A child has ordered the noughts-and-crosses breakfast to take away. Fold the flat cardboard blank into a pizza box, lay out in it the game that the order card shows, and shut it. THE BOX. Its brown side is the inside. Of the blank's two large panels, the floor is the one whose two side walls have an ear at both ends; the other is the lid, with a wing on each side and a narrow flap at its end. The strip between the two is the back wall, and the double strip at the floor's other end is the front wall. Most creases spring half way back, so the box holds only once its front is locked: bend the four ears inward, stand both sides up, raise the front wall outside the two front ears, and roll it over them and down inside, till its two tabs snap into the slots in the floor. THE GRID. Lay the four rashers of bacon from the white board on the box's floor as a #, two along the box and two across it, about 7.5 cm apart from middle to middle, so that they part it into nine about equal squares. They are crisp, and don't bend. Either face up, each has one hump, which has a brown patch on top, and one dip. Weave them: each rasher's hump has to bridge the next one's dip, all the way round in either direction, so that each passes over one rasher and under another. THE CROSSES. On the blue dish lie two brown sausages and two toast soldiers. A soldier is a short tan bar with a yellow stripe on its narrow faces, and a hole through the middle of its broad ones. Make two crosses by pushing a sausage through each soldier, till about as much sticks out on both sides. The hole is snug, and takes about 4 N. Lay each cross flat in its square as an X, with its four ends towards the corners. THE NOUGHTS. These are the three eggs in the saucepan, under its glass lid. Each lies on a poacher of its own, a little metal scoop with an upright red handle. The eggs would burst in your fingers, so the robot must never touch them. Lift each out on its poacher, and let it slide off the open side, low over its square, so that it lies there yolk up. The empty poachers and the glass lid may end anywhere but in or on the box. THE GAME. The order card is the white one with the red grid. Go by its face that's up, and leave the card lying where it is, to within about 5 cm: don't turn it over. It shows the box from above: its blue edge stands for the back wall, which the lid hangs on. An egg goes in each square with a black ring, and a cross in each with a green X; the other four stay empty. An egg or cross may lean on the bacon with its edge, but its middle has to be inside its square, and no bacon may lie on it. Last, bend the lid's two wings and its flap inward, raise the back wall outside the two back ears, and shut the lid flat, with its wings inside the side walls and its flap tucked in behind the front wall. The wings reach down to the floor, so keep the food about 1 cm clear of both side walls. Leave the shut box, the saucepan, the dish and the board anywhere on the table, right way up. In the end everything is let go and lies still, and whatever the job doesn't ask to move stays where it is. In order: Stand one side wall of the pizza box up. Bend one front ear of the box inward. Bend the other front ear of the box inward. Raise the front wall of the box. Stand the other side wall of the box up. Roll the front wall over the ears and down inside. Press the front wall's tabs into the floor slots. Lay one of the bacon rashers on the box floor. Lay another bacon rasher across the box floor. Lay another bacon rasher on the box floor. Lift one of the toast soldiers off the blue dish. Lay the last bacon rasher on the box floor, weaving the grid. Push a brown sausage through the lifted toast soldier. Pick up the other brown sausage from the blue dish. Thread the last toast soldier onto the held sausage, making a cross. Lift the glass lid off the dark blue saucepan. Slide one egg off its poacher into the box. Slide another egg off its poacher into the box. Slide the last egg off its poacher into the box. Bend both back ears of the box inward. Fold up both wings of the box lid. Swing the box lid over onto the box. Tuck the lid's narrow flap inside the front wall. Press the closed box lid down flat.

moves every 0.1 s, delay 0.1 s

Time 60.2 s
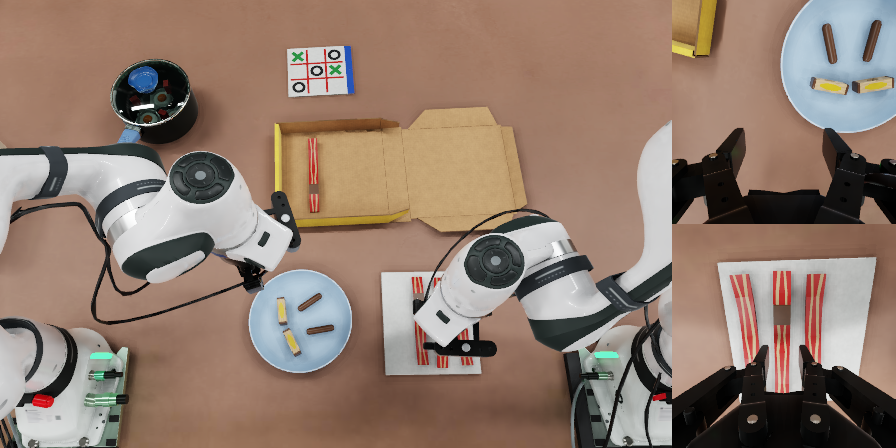C568 R542747299499600500400499502034e623597312 L456724319500600500531500405065e369589273

R502500501
R502500501
R502500501
R502500501
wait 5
R500506500
R500513500
R499516499
R498515498
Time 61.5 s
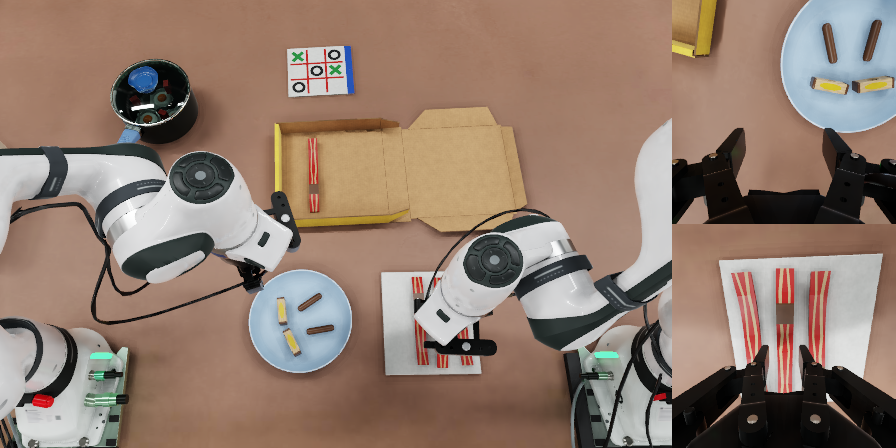C568 R543749300500600499400500503034e622597312 L455724319500600500531500405065e369589273

R496509499
R495505500
R496502500
R497502500
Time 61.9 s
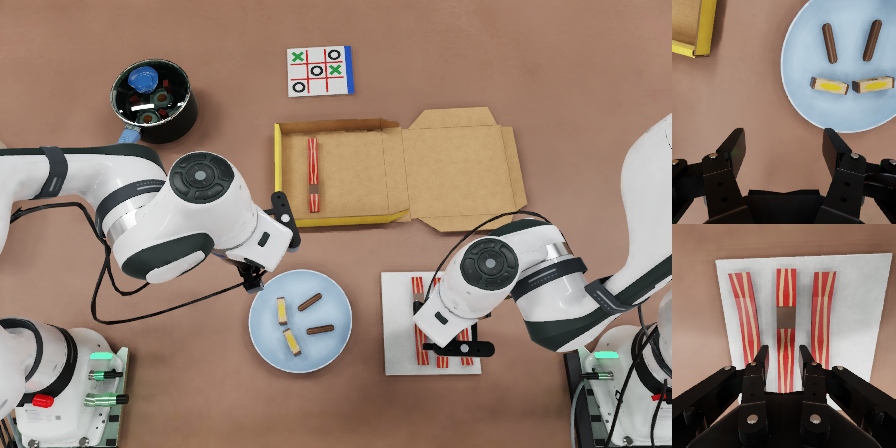C568 R543751300501600499400501503034e618597311 L455724319500600500531500405065e369589273

R498502499
R498502499
R498501499
hold
